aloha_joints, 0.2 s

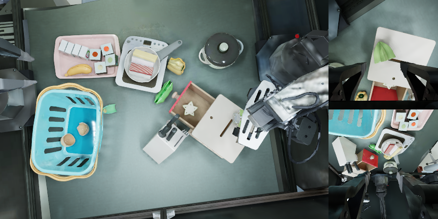R joints 3 -49 34 -3 66 3, -5 -231 305, -1 63 -78, -100 -2 0, 42. L joints 31 -13 27 7 80 -122, 151 251 179, 6 12 -99, 87 -50 0, 62. Camera 143 36 774, -6 1 -100, 13 99 0
[0.536, -0.231, 0.474, 0.114, 1.391, -2.124, 0.98, 0.059, -0.854, 0.586, -0.046, 1.144, 0.056, 0.67]

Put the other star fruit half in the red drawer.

[0.540, -0.225, 0.491, 0.117, 1.362, -2.108, 1.00, 0.059, -0.854, 0.586, -0.046, 1.144, 0.056, 0.69]
